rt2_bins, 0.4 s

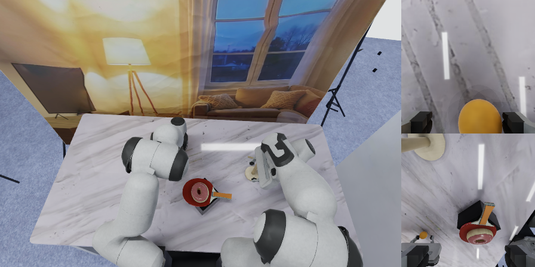R 361 -251 255, -3 61 -79, -100 -4 1, 71. L 576 121 33, -2 2 -100, 100 3 -2, 64. Camera -106 -9 1217, 57 1 -82, 5 -100 2

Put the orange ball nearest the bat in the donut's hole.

0 128 128 128 128 128 128 19 128 128 128 127 128 129 73
